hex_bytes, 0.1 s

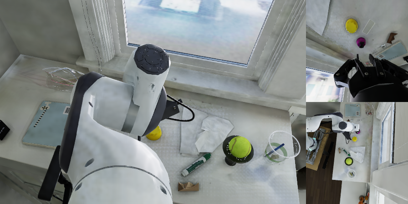R -65 627 466, -20 91 37, -88 0 -48, 45. Camera 761, 1 80 60, 100 -1 0

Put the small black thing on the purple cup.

done
